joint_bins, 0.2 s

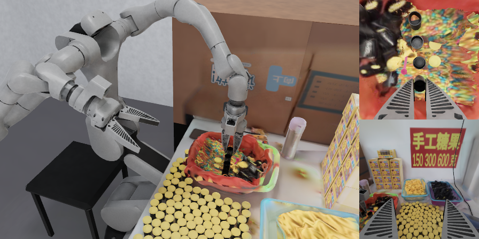R joints -130 -28 99 -168 135 -63 -39, 350 -332 378, 92 1 -38, 0 -100 -1, 119. L joints -32 -4 153 -73 -86 27 -43, 542 63 60, 0 0 -100, -100 0 0, 27. Camera 670 -939 896, -28 78 -56, 94 34 0

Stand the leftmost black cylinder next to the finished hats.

128 128 128 128 128 128 128 252 119 129 127 124 127 129 123 49
